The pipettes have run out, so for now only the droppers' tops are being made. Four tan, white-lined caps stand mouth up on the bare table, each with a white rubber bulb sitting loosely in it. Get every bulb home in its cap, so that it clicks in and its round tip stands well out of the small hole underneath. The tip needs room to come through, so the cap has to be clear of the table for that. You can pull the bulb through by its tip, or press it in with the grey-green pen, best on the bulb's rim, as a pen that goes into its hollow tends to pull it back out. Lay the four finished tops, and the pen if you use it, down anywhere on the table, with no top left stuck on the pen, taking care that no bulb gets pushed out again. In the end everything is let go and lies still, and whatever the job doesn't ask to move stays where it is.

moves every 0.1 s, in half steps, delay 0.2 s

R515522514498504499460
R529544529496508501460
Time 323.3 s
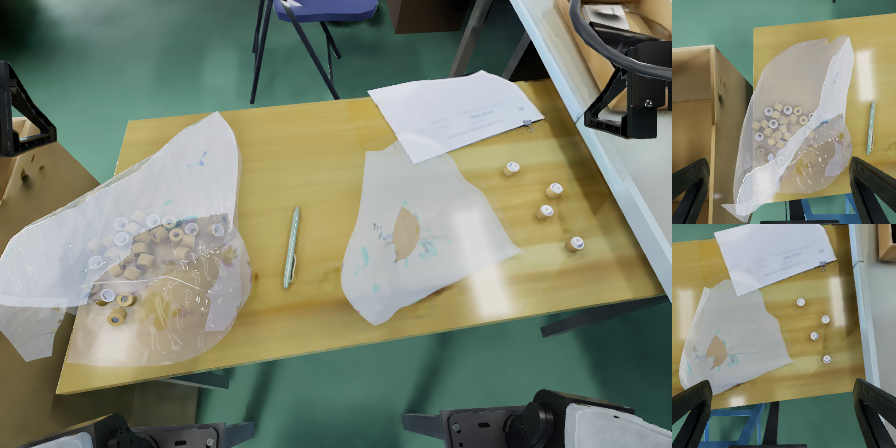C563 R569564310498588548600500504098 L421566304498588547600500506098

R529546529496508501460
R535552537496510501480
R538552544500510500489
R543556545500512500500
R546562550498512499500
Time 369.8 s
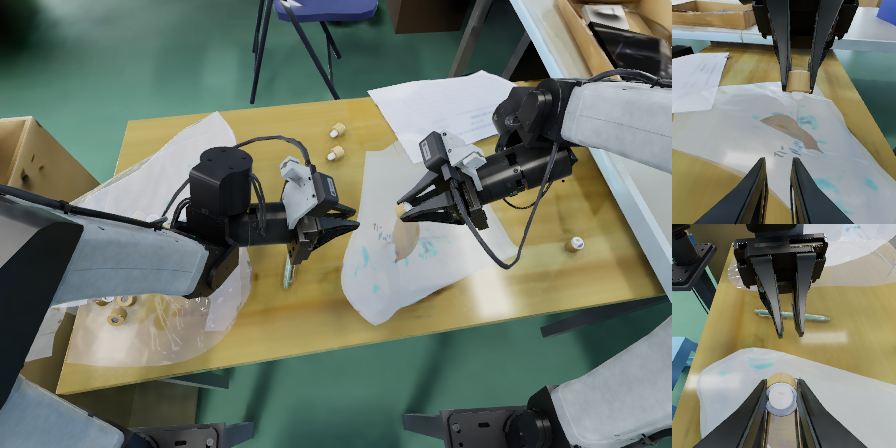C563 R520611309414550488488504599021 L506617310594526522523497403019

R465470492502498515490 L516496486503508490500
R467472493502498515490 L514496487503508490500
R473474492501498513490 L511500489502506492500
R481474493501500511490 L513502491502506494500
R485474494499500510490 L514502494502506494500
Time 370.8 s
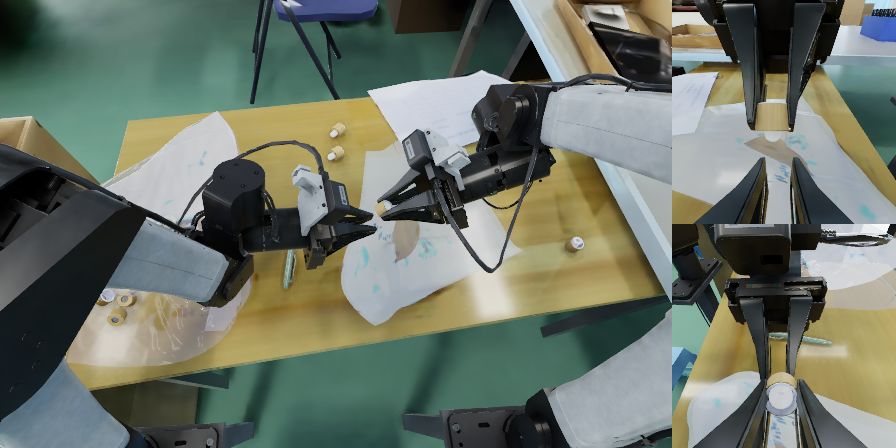C563 R514608308411544486485501599021 L512616308597517517518498402019

R497490497 L502496501
L502496501
L502496501
hold
hold
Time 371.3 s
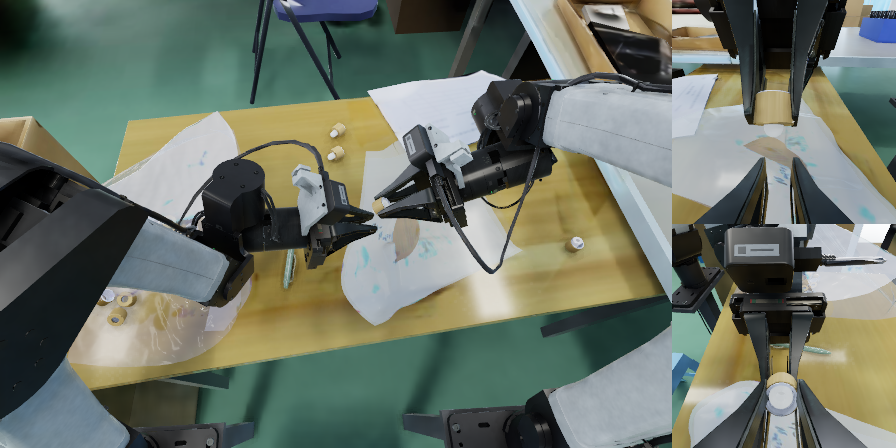C563 R513606308410542486485500599021 L512615308597516517517499402019

hold
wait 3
L498490506
L499480512
L499472510
L496468505
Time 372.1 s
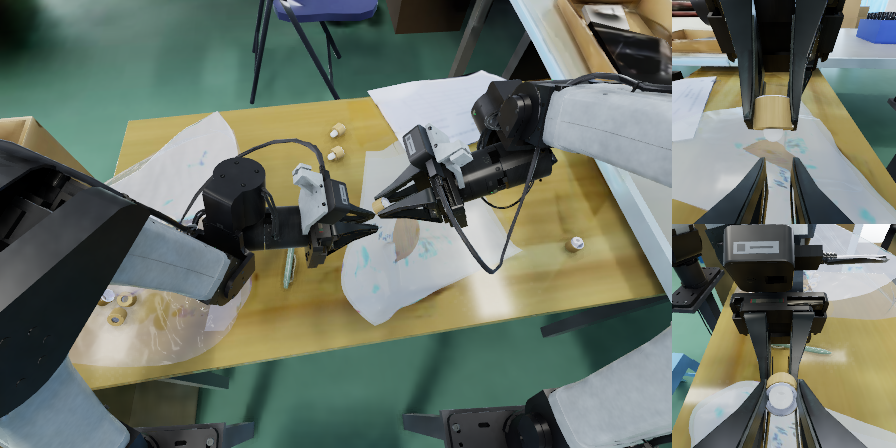C563 R513606308410542486485500599021 L513615308598515516516499401019

L495468503
L494470500
L493476502
L494482500
L493484502
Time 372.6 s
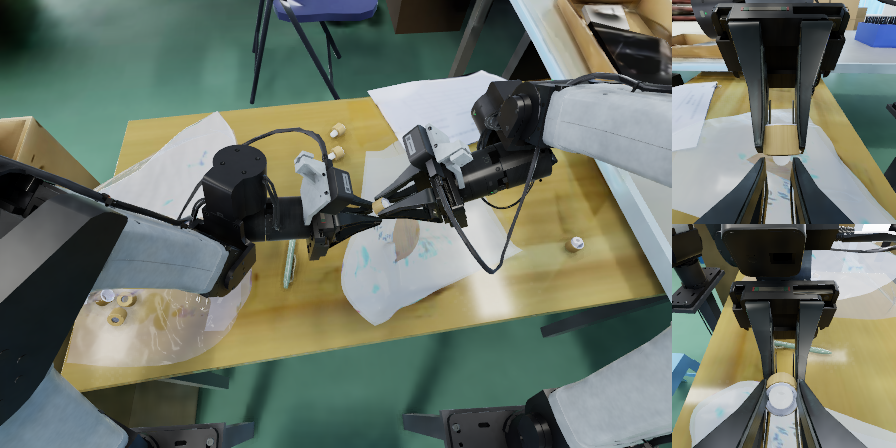C563 R513606307410542486485501599021 L514611309598515515515499401019

L493486502
L495484503
L495484503
L495484505
L495486505
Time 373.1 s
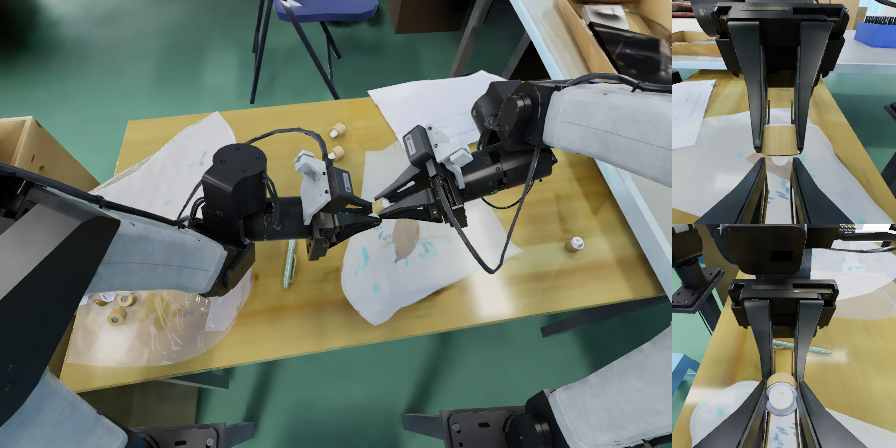C563 R513606307410542486485501599021 L513611308598516515515497401019

L495492503
L498494501
L500496500
hold
hold
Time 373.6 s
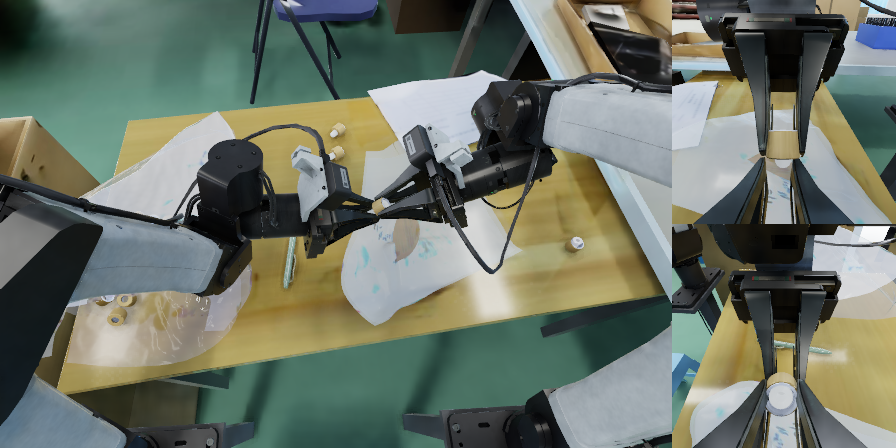C563 R513606307410542486485501599021 L513609309597516515516497401019

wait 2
L500498500502500499481
L500498500502500499481
L501496504502498499493
L501498504502498499493
L501498504502498499493
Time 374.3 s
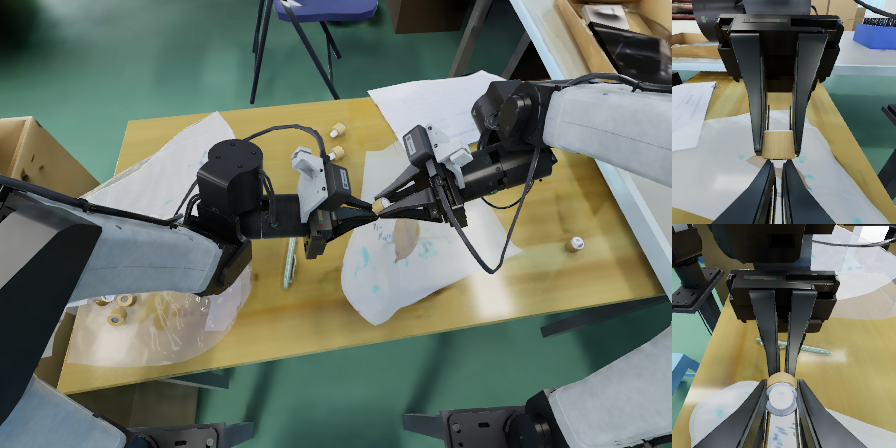C563 R513606308410542486485500599021 L513609308598516514515497401008

R504496501 L501498504501496498493
R510492501 L501498504498494499493
R508492500
R510490501
R511490499 L499502502494494500493
R512488501 L498504501494492500493
R514488502 L498506501492492500493
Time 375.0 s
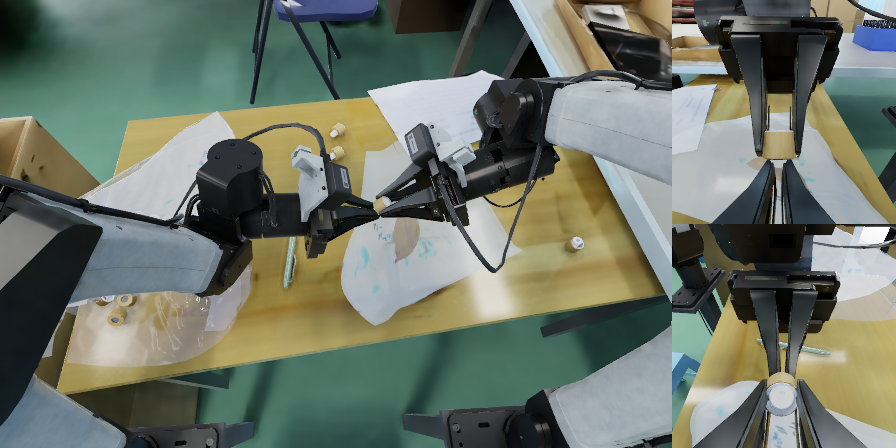C563 R513605307410542486484500599021 L513608308598515514515498401008

R514488502 L495510503491492502493
R516488502 L495512503491492502493
R513492504 L493516504491494504493
R512496503 L491518504491494504493
R511498505 L491520504490494506493
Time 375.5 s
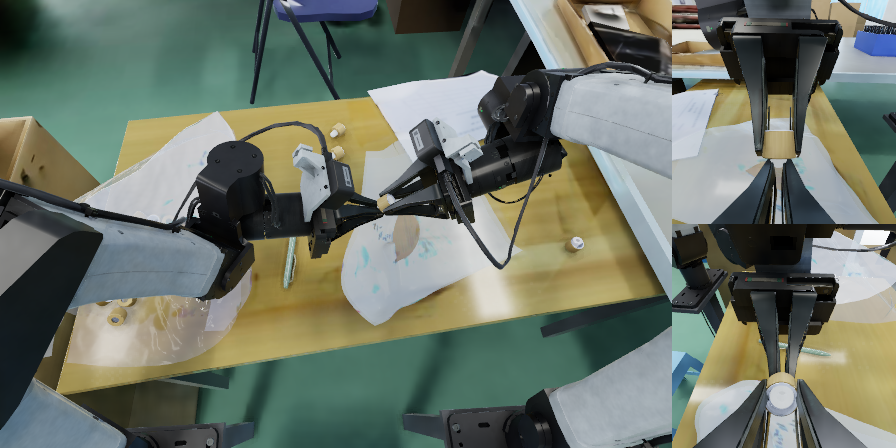C563 R514603307410542485483499599021 L514606308598513516516498401008

R511498505 L491520504490494506493
R511498505 L491518504493496504493
R511498505 L493516504493496504493
R506500502 L495512505495498503493
R506500502 L495512505495498503493
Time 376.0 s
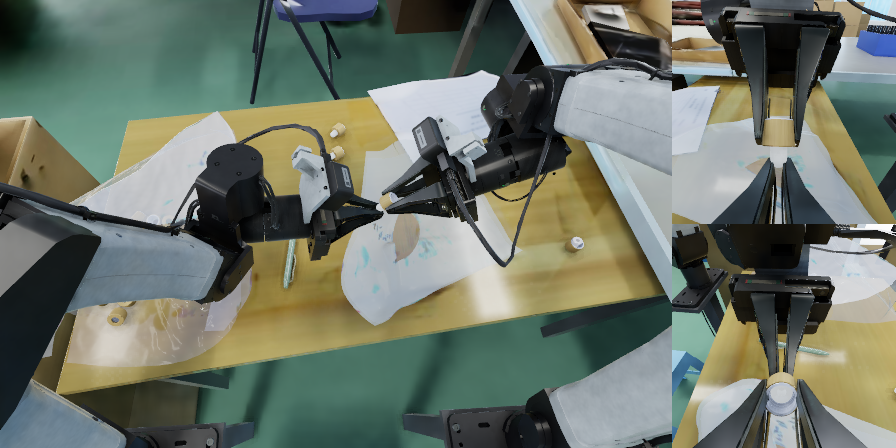C563 R515602307411542485483499599021 L514607308598514517518496402008

R506500502 L495512503495498503493
R506500502 L495512505495498503493
R506500502 L495512505495498503493
R506500502 L495512505495498503493
R506500502 L495512505495498503493
R506500502 L495512505495498503493
R506500502 L495512505495498503493
R506500502 L495512505495498503493
R505500504498502499520 L495512505495498503493
R506500502498502499520 L495512505495498503493
R505500504498502499517 L495512505495498503493
R495502503 L507502490
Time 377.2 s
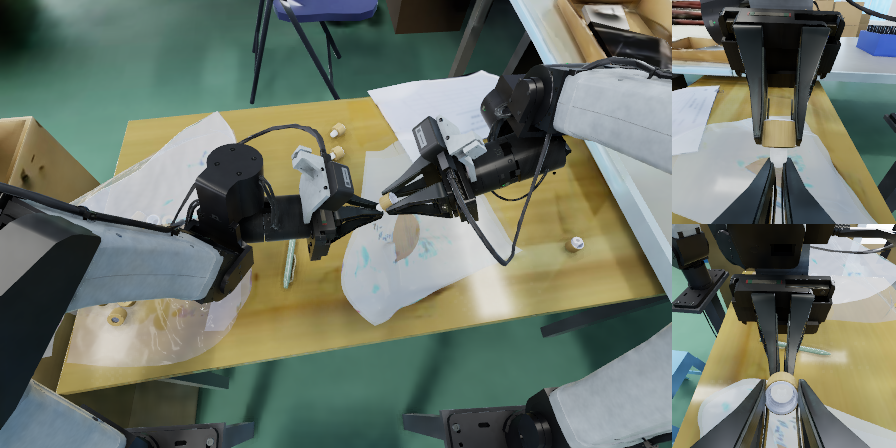C563 R515602307411542485484501599030 L513608309597514519520495402008

R489500501506496502500 L516496481503510497493
R489502501506496502500 L516494480503512497493
R515500504502504499500 L499492483503510497493
R545498508499514496500 L483492485503510497493
R570502509495528488500 L474496495501506502493
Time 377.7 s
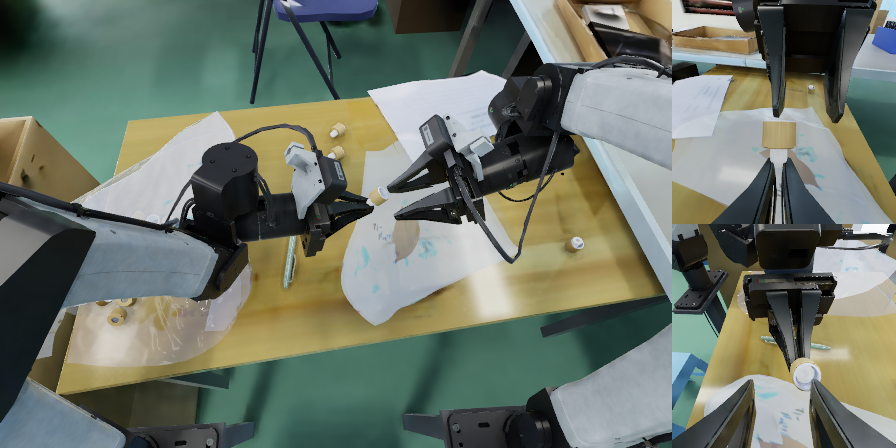C563 R517602307411542485485503599039 L511609311596517523524493403008

R584506505490536485500 L469498506502502509493
R583508494487540480500 L472502519502500515493
R579508493487542478500 L480502528503500519493
R580512497486544477500 L485504537502500521493
R581514500486546477500 L487508538500500523493
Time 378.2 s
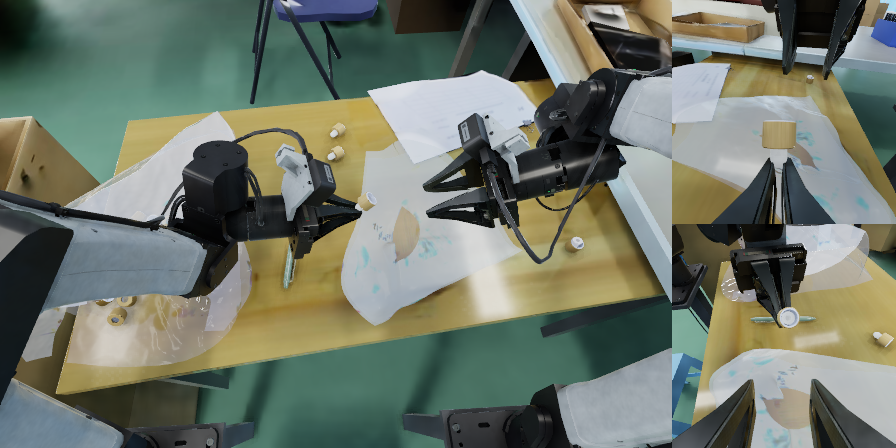C563 R530604309413549500504508600039 L507612311595523522524491403008

R583518500484546477500 L485514539499498525493
R585518501484546477500 L482520541497496526493
R585518501484546477500 L480528542496494528493
R585518501486548477500 L480536542494494529493
R585520499486548477500 L478540542492494529493
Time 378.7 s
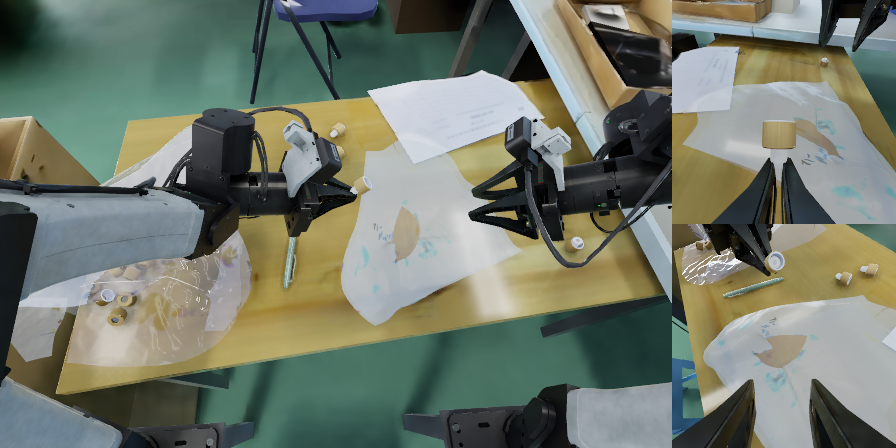C563 R546606309423561518533515593039 L505613319591535522526494404008

R585518499486548477500 L478538542492494529493
R587518501486548475500 L478536542492494529493
R587518501486548475500 L478534542494494529493
R589518500486548475500 L478534542494494529493
R591516501486548475500 L476534541492494529493
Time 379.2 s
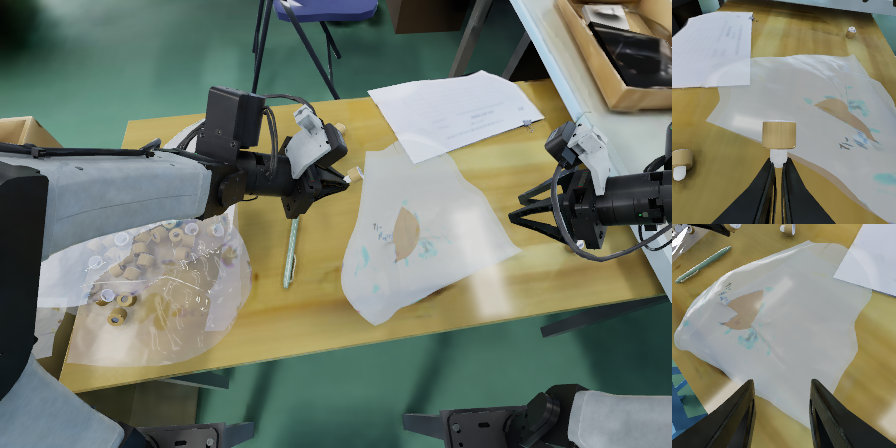C563 R562609310439573531560518578039 L503619327583550524530495405008

R593516501486550475500 L476532541492494529493
R593514503487550473500 L476532541492494529493
R595512504489550472500 L478534535492494529493
R598508507491550473500 L477538531492494529493
R602506508492550471500 L480544521492494527493
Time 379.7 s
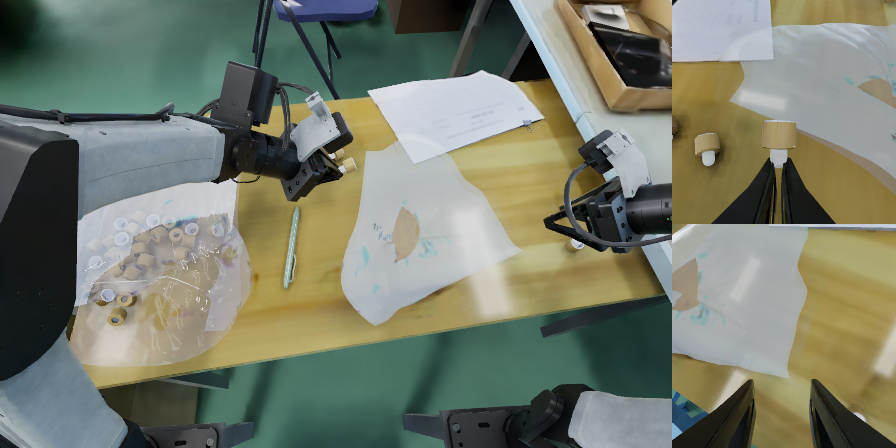C563 R578614309458584535582517555039 L501624336573564525534497406008

R599504509492550471500 L484544512492494527493
R578500511496538476500 L491534504494496521493
R561512513498536479500 L495526503498498516493
R547524511497534481500 L499520502499500510493
R539532511497534481500 L503520503500502508493
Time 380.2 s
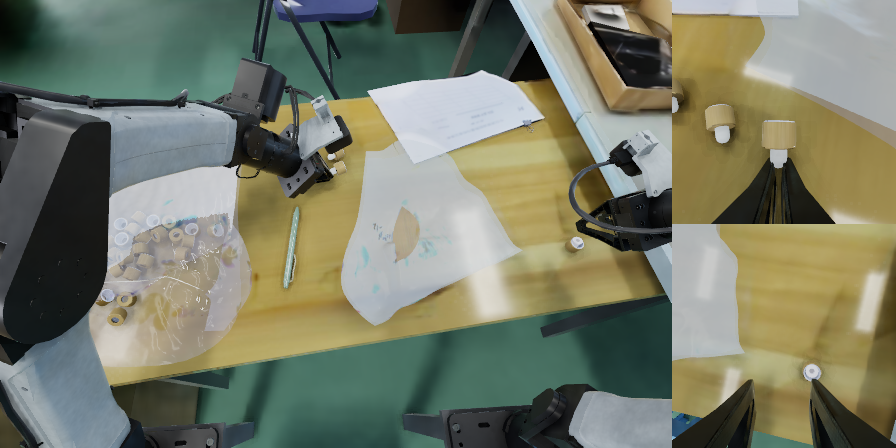C563 R592616308479591535594509532039 L497632339562575525540498408008

R529530506496528484500 L503516503500502506493
R523524508501520488500 L505512505
R520520510505514491500 L505506505
R516522509504510493500 L507504506
R512522510504508493500 L507504506
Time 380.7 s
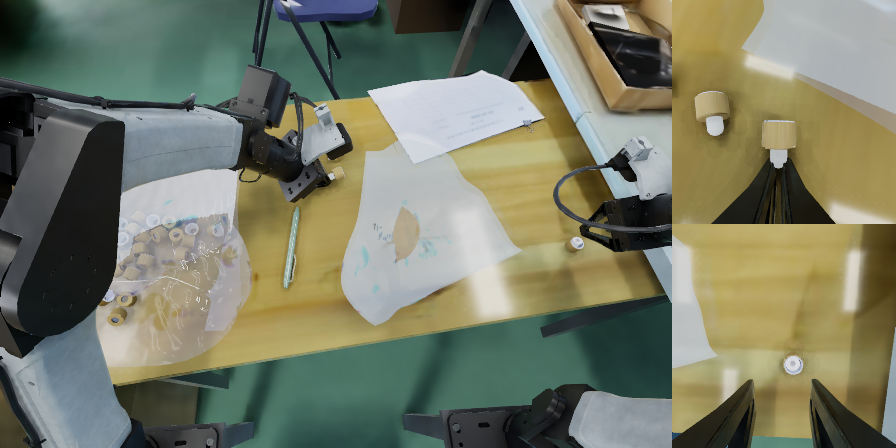C563 R596621308491594533598504518039 L496636339558578524541498409008

R512524510504506495500 L507504504
R510524509504504495500 L507506504
R510518509505504495500 L507504506
R508512508505504495500 L507504504
R508506508505504495500 L507504504
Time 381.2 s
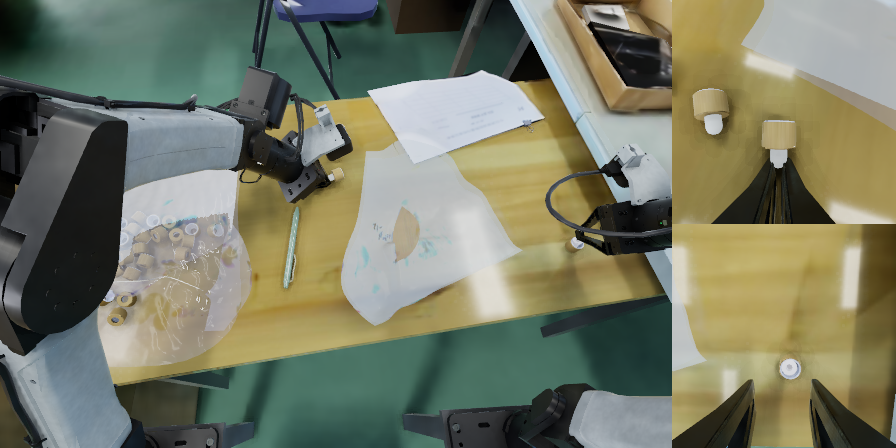C563 R596625308492594533599503515039 L496636339558578524541498409008

R508504508505504495500 L507502504
R509504507505504495500 L507502504
R507504506505504495500 L507500504
R507502506503504497500 L505498504
R507498506 L503498505
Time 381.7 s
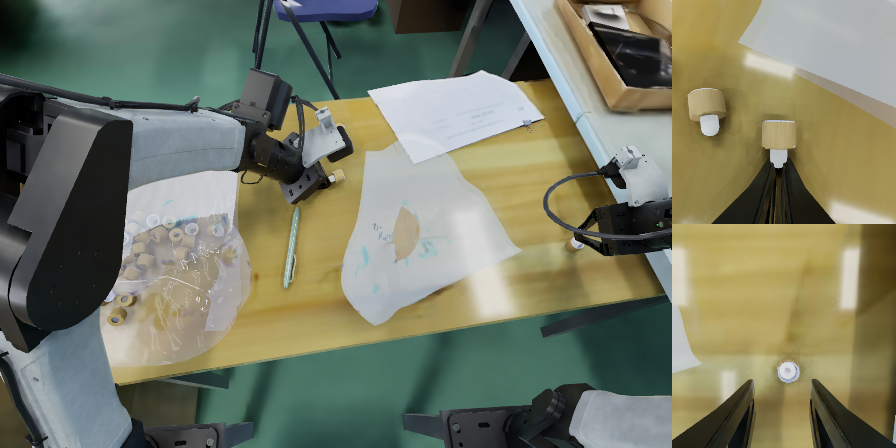C563 R597626309493594533599502515039 L496637339558578524540498408008

R505496505 L501498504
R501498502
hold
hold
hold
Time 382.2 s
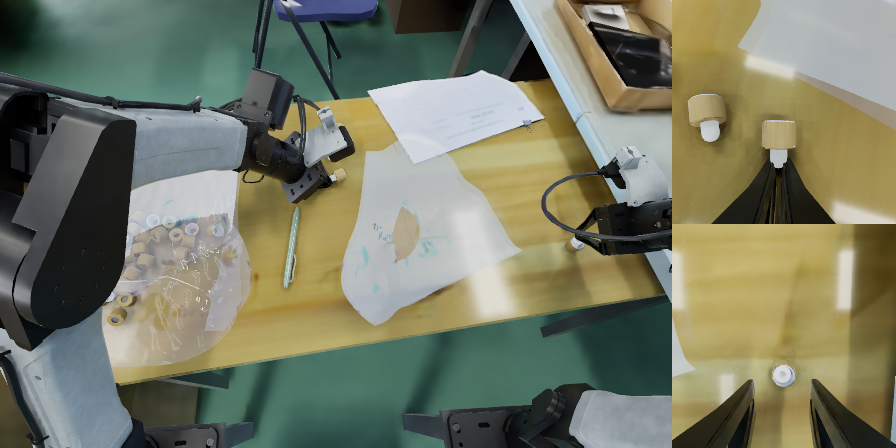C563 R598626309495594535599501513039 L497637339558578524539499408008

hold
R502516499 L500498500500500500514
R505530497 L500498500500500500512
R505534497 L500498500500500500509
R504536499
R506534502
R508532502
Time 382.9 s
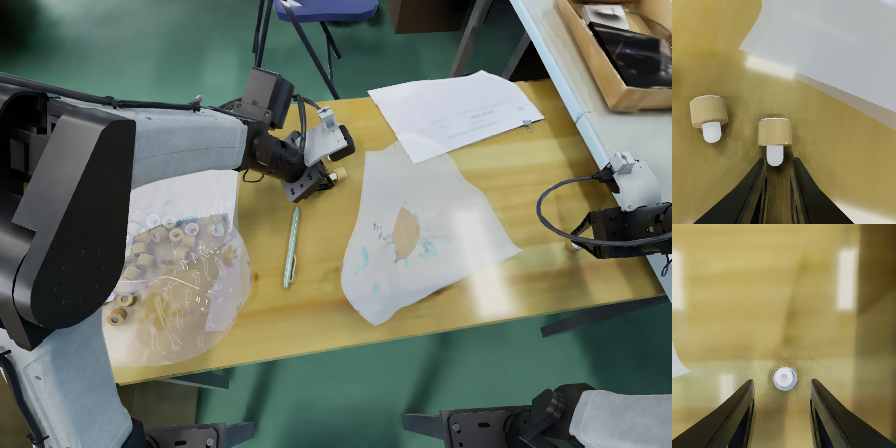C563 R597629309495594535599501513039 L497637339558578524539500408019

R508530500
R506522500
R504520499
R504522499
R504526499
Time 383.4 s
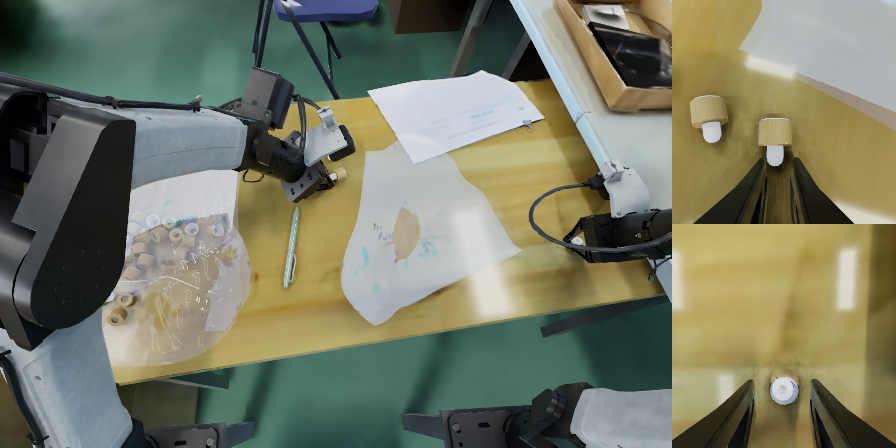C563 R598633309495594535599501513039 L497637339558578524539500408019

R502524499
R502518499
R502512499
R503510497
R503510497
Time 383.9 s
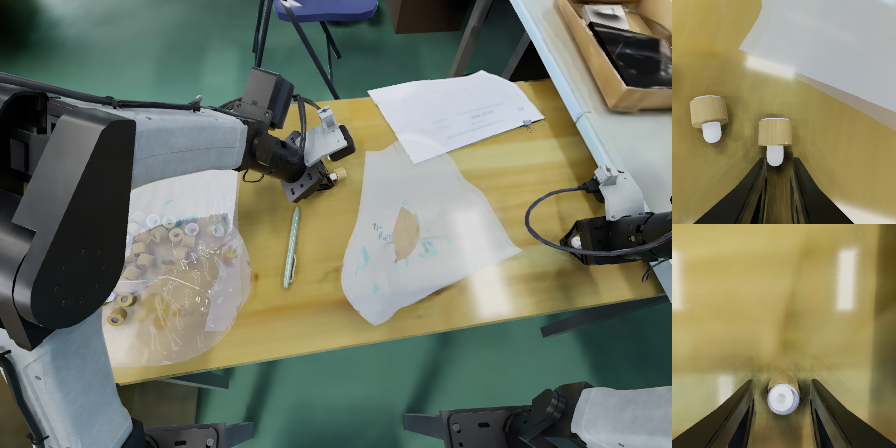C563 R598636310495593535599500513039 L497637339558578524539500408019

R502510494
R501508496
R501504496
hold
hold
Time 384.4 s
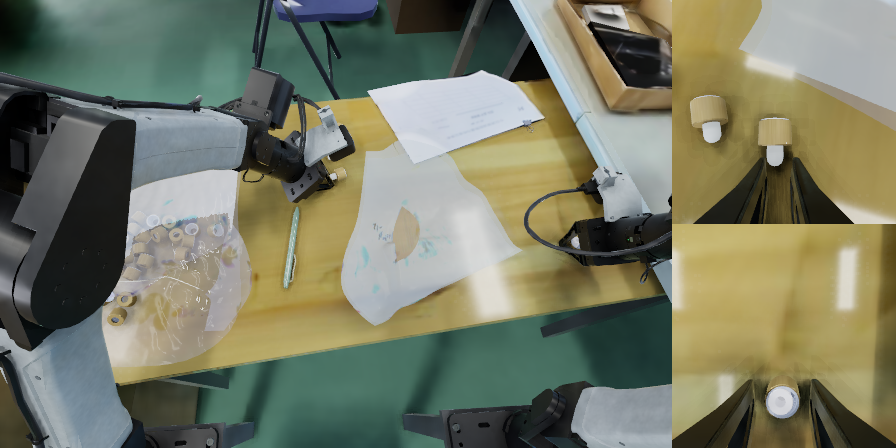C563 R598637309495594535599501513039 L497637339558578524539500408019

hold
hold
R498500499500500500461 L500490500
R498500499500500500461 L500480500
R498500499500500500481 L498464499501500498500
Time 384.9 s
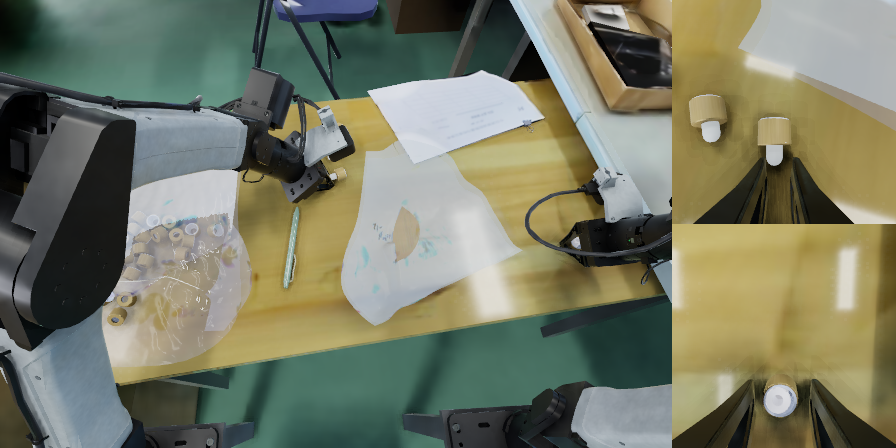C563 R598637309495594535599500514030 L497637339558578524539499408019

R499500502500500500481 L496450499502502494500
R498472501503494503481 L494438498505504489500
R498442501505490505490 L497424497507506481500
R497410503509476511490 L497420497509508475500
R495384509517464513490 L493422496508508473500
